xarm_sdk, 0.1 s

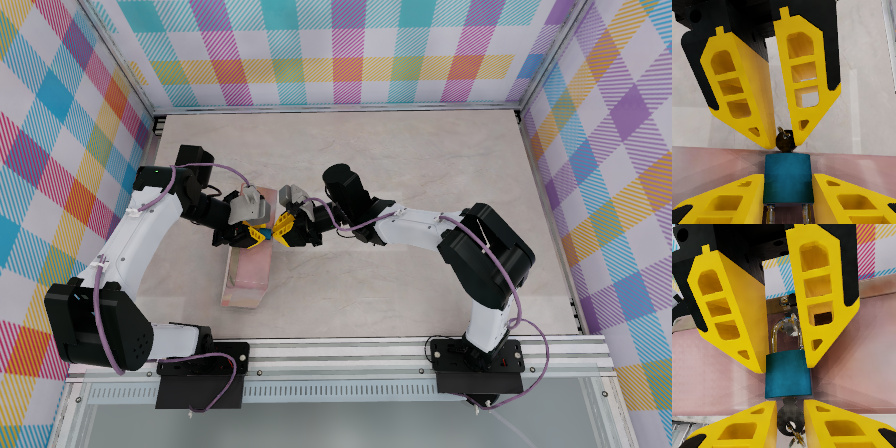R 234 127 180, -18 95 -27, 96 12 -25, 13. L 231 166 193, 0 -66 -75, -100 -3 2, 24. Camera -121 -3 913, 45 1 -89, -1 -100 -1
right.set_servo_cartesian([234.3, 127.5, 180.0, -137.3, -68.7, 56.1])
right.set_gripper_position(118)
left.set_servo_cartesian([231.0, 165.7, 193.2, 178.6, -41.5, -87.6])
left.set_gripper_position(215)

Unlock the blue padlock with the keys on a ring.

right.set_servo_cartesian([231.5, 124.4, 185.8, -179.9, -74.2, 93.0])
right.set_gripper_position(0)
left.set_servo_cartesian([231.9, 164.9, 197.1, 179.1, -42.4, -88.0])
left.set_gripper_position(0)
